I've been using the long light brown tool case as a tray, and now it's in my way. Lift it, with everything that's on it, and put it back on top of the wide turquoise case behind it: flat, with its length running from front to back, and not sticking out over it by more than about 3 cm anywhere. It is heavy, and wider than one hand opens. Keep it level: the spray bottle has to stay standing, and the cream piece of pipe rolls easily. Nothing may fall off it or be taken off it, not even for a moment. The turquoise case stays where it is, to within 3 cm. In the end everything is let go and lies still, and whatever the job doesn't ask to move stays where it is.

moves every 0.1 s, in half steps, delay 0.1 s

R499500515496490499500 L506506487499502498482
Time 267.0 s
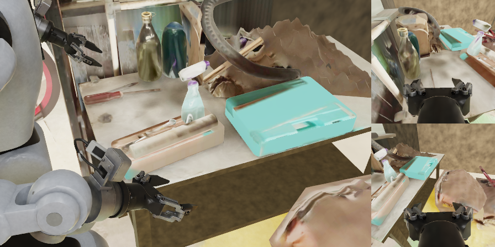C537 R501654399564555554565499424090e366615336 L434656541581558511514500401090e299607482

R495500529491482499500 L512514473501504496482
R492502551483468500500 L519526451500506494470
R491502571478456499500e607470401 L524538435497506492479e492484503
R490500588473446497500e653460387 L533546419496510489469e493488509
R485508596470440498500 L537554405498512488479
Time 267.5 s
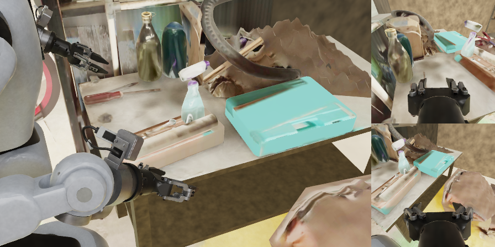C537 R498655413545565561586488450090e390609321 L441661528586551507508501400049e299607481

R486510600469438496500 L541554405498512488470
R489516595467438497500 L546552406496512489479e515528512
R487524591468438499500e768392485 L549552411496512489469e520536521
R490528588467438497500e737446536 L551554410497512486478
R492540575465440497500e697492573 L553550420498510488490
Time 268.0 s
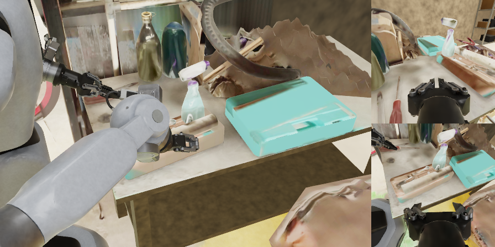C537 R492660436514580559598480504090e442598312 L453673506592540498497501400000e303614483

R491544584463436496500e693516604 L553550428497510491500e536552517
R499548575462436494500e679520618 L551536446499510490500e535548528
R500552568462438494500e661528626 L542534458500508494500
R507540551470454493500e617518603 L531524474501504496500
R509520531486476496500 L523516481499504496500
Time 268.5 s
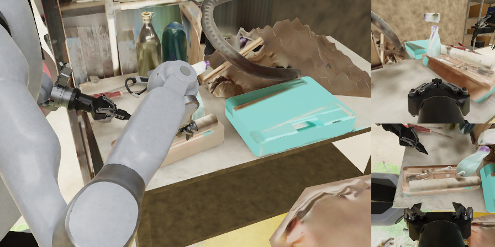C537 R489669450495591541586484548090e472601328 L464682494594533491491501400000e310625485

R503512508496492499500 L512510492e509510520
R501504504 L505506496e502502518
L501502496
hold
hold
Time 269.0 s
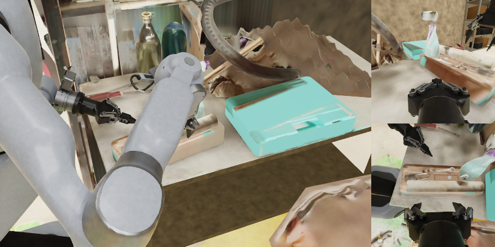C537 R490671451494592539585484551090e478603334 L466683493594533490490500401000e313627487

hold
R500520506 L519508493
R500538513 L539514491
R495556521498498501500 L551516489
R495560523 L551518489
R495540515 L533512493e525522523
R496534512 L522508497e517512530
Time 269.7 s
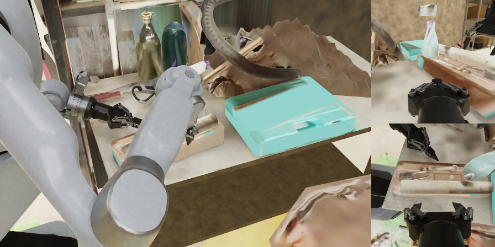C537 R489681455494592538584484552090e478607338 L476686491594532490490500401000e320634487

R498534518 L520510495
R495534515 L517508494
R498526513 L512506498
R498522511 L509506497e508506518
R496516508 L508504497e505502521
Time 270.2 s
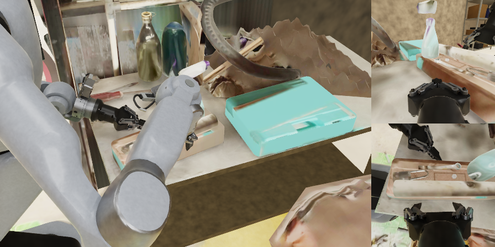C537 R489689458494592538584484551090e478611341 L480687490594532490490500401000e323637491

R498508505e494516508 L502504495
R496506508e494518508 L502504495
R494500513 L502504495
R494496513 L503502497
R495496510
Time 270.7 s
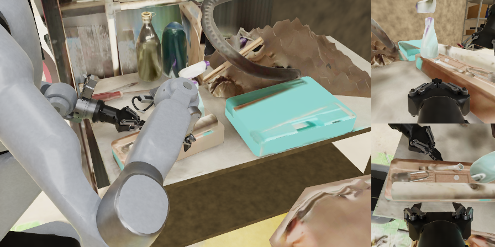C537 R488691459493592538584485551090e477614343 L481688489594532490489500401000e324637493

R493494511503498501500 L501502497e501500515
R489492512 Le501498516
R486492515503496503500 L501502496
R486492515505496502500
R486492515504496501500
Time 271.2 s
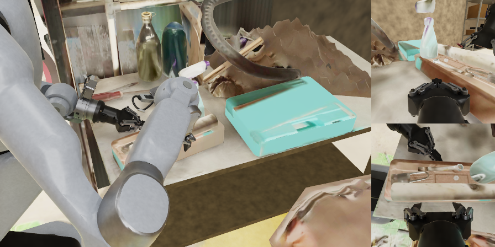C537 R488691460493592538585485551090e477614343 L481688489594532490489500401000e324637495

R488492515
R488492515
R488492515
R488492515
R488492515
R488492515
R488492515
R480490515503494503500 L502496493
R473488520505494502500 L503494484497500499500
R473488524505494502500 L505490477
R468486528506492504500 L506488468497504497500
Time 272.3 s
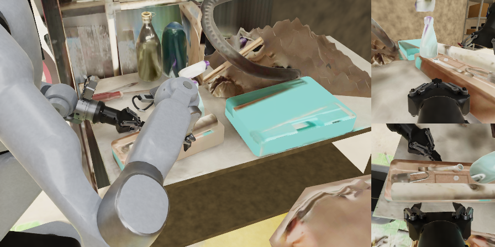C537 R488691460493592538585485551090e477614343 L481688489594533491491500400000e324637495

R466484531506492504500 L508484461496506495500
R465484533508492504500 L508482457496508495500
R462484537508490504500 L509480452494508496500e505502509
R460482537508490504500 L509476448494508496500e506502511
R460482537508490504500 L509476448494510494500
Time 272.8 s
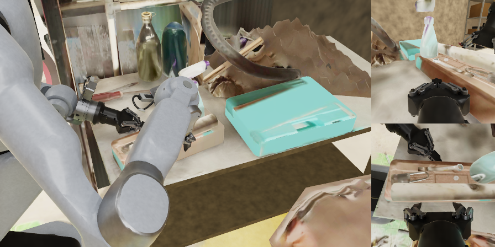C537 R488691460493592538585486551090e477615343 L481688489594533492492501400000e324637495

R460482537510490505500e496520514 L509476448494510494500
R460482537510490505500e495520515 L509476448494510494500
R459482535508490504500 L509476448494510494500
R461482535508490504500 L509476448494510494500
R461482535508490504500 L509476448494510494500
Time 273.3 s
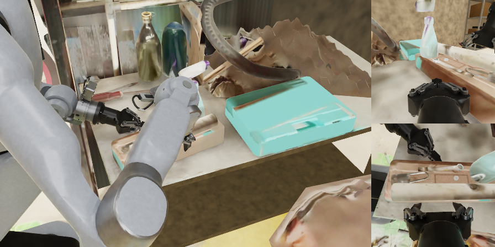C537 R488691460493592538585486551090e476616343 L481688489594533492492501400000e324637496

R461482535510490503500 L509476448494510494500
R461482535510490505500 L509476448494510494500
R461482535508490506500 L509476448494510494500
R461482535508490504500 L509476448494510494500
R461482535508490504500 L509476448494510494500
R461482535508490504500 L509476448494510494500
R461482535508490504500 L509476448494510494500
R458480538510490505500 L511468445494512494500
R455476541512488504500 L510458444491514493500
R455476541512488504500 L511456445492514490500
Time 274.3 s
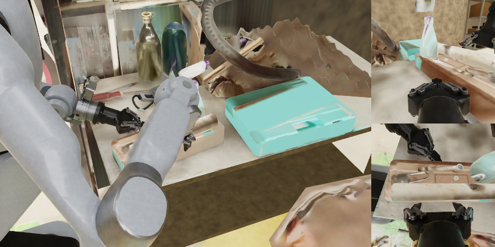C537 R488691460493592538585485551090e476616343 L481688489594533492491501400000e325637496

R454476539512488504500 L511456447492512490500
R456474539510488505500 L514454449492512490500
R456474537510488505500 L516450448492512488500
R456472537510488505500 L516448448494510487500
R457470536510488505500 L516444448494510487500
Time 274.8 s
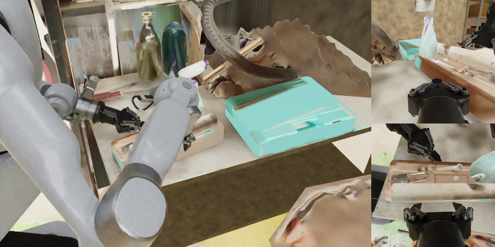C537 R488691460493592538585485551090e476616343 L481688489594533491490500400000e324637497

R457464536510488503500e497514510 L516434448494510487500
R457458536510490503500e497514510 L516426448494510487500
R457452540512490504500 L516420450494510487500
R457448540512488504500 L517418452494510487500
R457442536510488505500 L514414450492510488500
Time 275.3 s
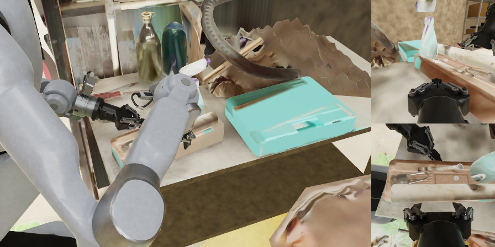C537 R488688459493592538585485551090e476616343 L481684488594534490490501401000e324636497

R457440534510490505500 L515412452492508488500
R459440533510490503500 L513412453494508487500
R461440533510488503500 L514414455494510487500
R459440533510488503500 L512416456494510487500
R458440532510490503500 L512416456492510488500
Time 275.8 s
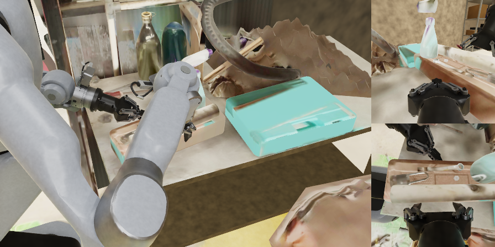C537 R488680459494592538585485551090e477614342 L481676488594534490490501401000e322635498

R457442530510490505500 L512418456492508488500
R459444533510490505500e470568536 L511420458494508487500
R457446536510490503500 L510422461494508489500
R458446538510490503500 L510422461494508489500
R459450533510490503500 L511428458492508488500
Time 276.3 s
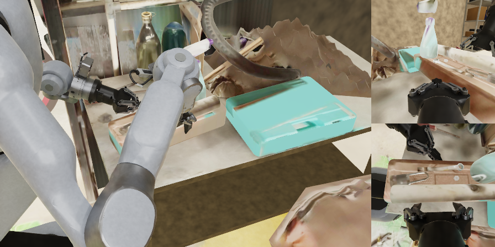C537 R488672458494592538585485551090e472622345 L481668487594534490489500401000e321634498

R459458533510490505500 L511434458492508488500
R457466530508490506500 L508442457492510490500
R459470527508490504500 L508446457492510490500
R458474525508490504500 L508450455492510490500
R458476525506490504500 L508452455492510490500
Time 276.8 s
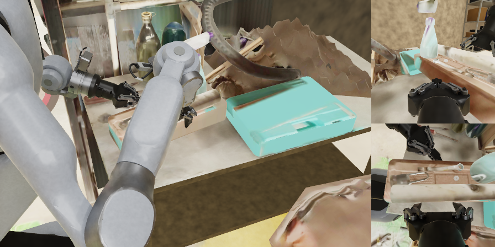C537 R488668459494592539585484551090e472623346 L481664487594533491490501401000e321634498

R458478525506490504500 L508454455492510490500
R458480525506490504500 L508454455492510490500
R458480525506490504500 L508456455492510490500
R458480525506490504500 L508456455492510490500
R458480525506490504500 L508456455492510490500
R458480525506490504500 L508456455492510490500
R458480525506490504500 L508456457492510490500
R458480525506490504500 L508456457492510490500
R458480525506490504500 L508456455492510490500
R458480525506490504500 L508454455492508490500
R459480527508492504500 L508456457492508488500
R461480526507494502500 L508456457492508488500
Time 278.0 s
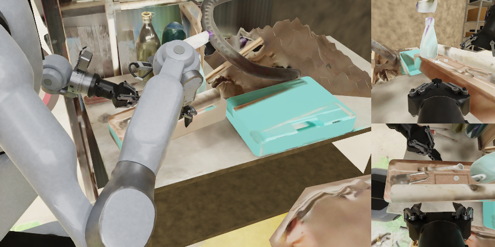C537 R488668459494592539584484551090e473622346 L481664487594533491490501401000e321634498

R466480529505494502500 L515456459492508490500
R471480531505492502500 L520458459492510490500
R478480535505494502500 L527456461492510490500
R481482536506494504500 L529458460492510490500
R488480538506494504500 L533458461490512491500
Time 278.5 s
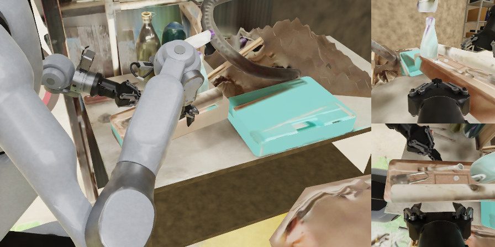C537 R490668459495592539585483550090e473623347 L484664488594533491490501401000e323636499

R492480539506492504500 L536460462490512491500
R497480541506492504500 L541458465492512488500
R500478542508494504500 L543458464492512488500
R503478544508494504500 L545460465492514490500
R505478545508494504500e534474518 L547460465490514491500
